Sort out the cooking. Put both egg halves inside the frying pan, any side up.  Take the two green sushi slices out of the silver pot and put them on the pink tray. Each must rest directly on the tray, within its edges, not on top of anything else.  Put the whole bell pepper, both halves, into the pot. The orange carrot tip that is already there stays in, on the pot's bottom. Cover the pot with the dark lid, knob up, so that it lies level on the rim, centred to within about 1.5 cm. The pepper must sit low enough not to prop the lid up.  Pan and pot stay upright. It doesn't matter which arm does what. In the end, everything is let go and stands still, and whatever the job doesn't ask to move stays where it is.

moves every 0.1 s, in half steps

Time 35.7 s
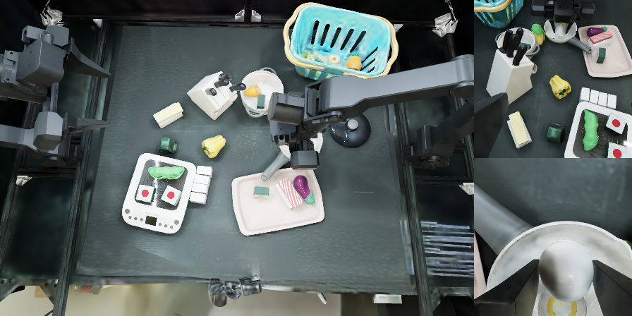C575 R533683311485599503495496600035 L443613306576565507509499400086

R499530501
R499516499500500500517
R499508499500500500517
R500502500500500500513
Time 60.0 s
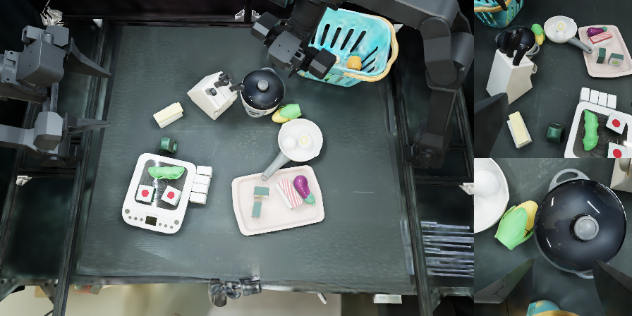C575 R525653344483597485420495559042 L443613306576565507509499400086

hold
hold
hold
hold
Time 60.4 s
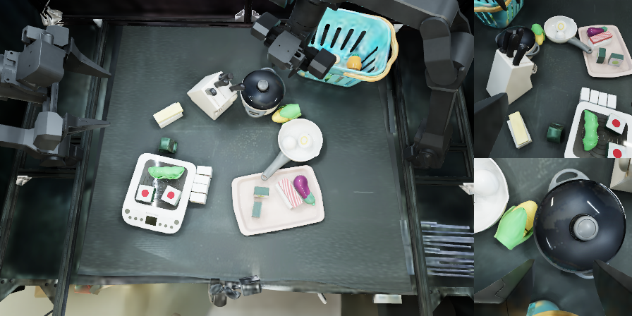C575 R524653344483597485420495559042 L443613306576565507509499400086

hold
hold
hold
hold
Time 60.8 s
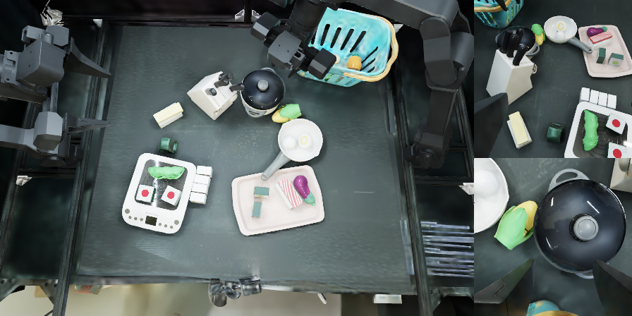C575 R524653344483597485420495559042 L443613306576565507509499400086

done
